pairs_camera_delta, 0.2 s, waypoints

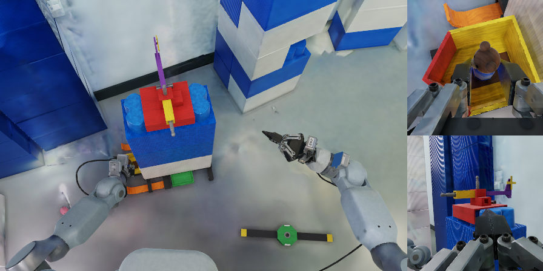R 184 -9 1085, -89 -44 -9, 40 -86 31, 0. L -324 120 1566, 2 -26 97, 100 5 -1, 26. Camera 1570, 2 -40 -92

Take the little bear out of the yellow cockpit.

R: position x=+0 y=+0 z=+0 rotation rx=+0.0 ry=+0.1 rz=+0.1 | L: position x=-1 y=-11 z=-39 rotation rx=-0.6 ry=-0.2 rz=+0.2 grip=-14
